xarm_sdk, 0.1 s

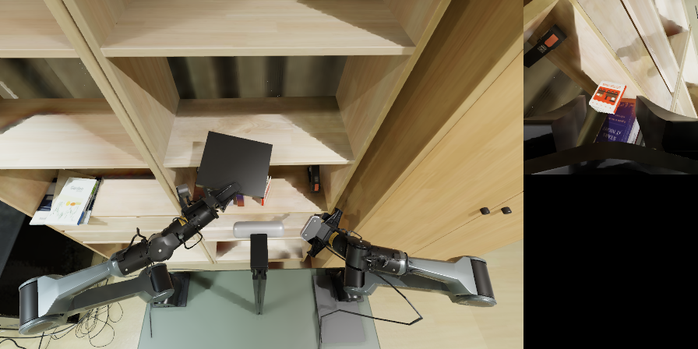R 156 -185 158, 65 29 -71, -71 58 -41, 55. L 172 59 366, 63 -77 10, 32 14 -94, 27. Camera -155 0 917, 56 -2 -83, -3 -100 1
right.set_servo_cartesian([155.9, -184.7, 158.1, -149.6, 35.1, -110.6])
right.set_gripper_position(547)
left.set_servo_cartesian([172.4, 58.9, 365.6, -84.0, 19.5, -138.5])
left.set_gripper_position(267)

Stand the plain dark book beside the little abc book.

right.set_servo_cartesian([155.8, -184.8, 158.1, -149.6, 35.1, -110.6])
right.set_gripper_position(550)
left.set_servo_cartesian([146.9, 44.0, 353.3, -88.6, 28.6, -148.0])
left.set_gripper_position(134)
